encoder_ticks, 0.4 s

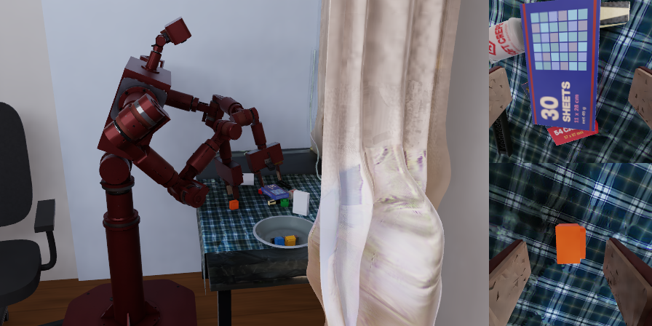R joints 151 -111 -115 -84 -2 117 10, 328 -43 66, 16 7 -98, 37 -93 0, 45. L joints -7 101 -1 -63 -62 77 -3, 493 30 82, 24 -10 -97, -93 -31 -20, 74. Camera 119 -1829 850, 13 93 -34, 99 -14 0
3765,785,736,1092,2031,3374,2165,45,1967,3198,2036,1336,1339,2925,2015,74

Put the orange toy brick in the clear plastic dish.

3760,790,734,1093,2034,3363,2160,43,1967,3203,2044,1357,1335,2911,2019,74
